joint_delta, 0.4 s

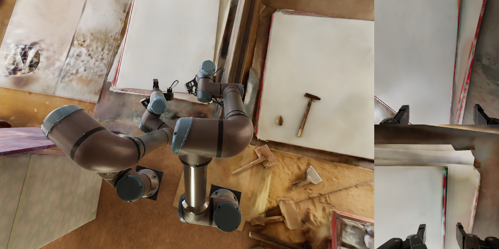R joints 98 -47 94 -137 -75 -87, 624 74 62, -3 25 -97, -99 -11 0, 46. L joints 67 -68 137 -180 -55 -119, 542 307 156, 48 43 -76, -82 -9 -57, 88. Camera 213 -87 1136, 16 15 -98, 23 -97 -11

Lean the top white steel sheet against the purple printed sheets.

R499505501494500499489
